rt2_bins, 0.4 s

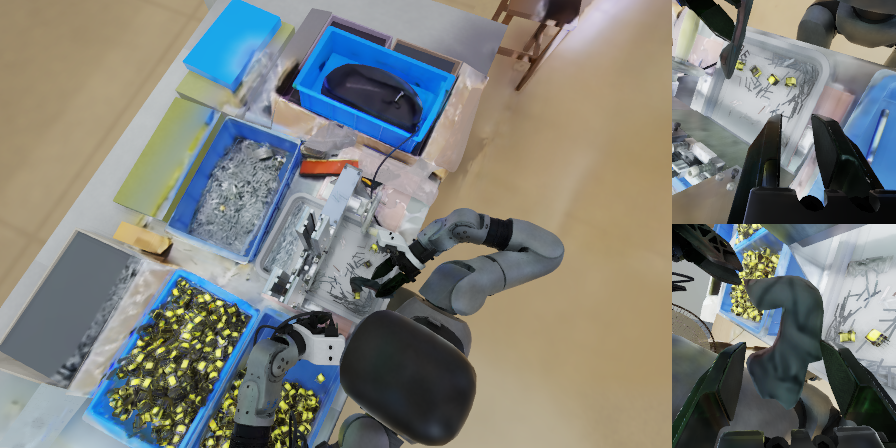R 96 -100 154, 35 84 -42, 33 -53 -78, 57. L 150 20 170, -31 -53 -79, -45 81 -38, 22. Camera 146 -6 853, 13 -23 -96, -86 -50 0

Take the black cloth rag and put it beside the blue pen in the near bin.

0 130 148 116 135 138 143 100 128 128 128 128 128 128 185
